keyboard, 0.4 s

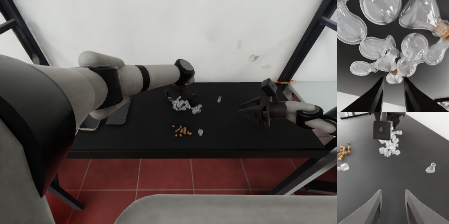R 265 427 429, -80 41 44, 48 0 88, 30. L 6 481 562, -35 90 27, -61 0 -79, 25. Base. Camera 499, 0 72 70, 100 0 0

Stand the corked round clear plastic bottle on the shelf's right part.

L> f5
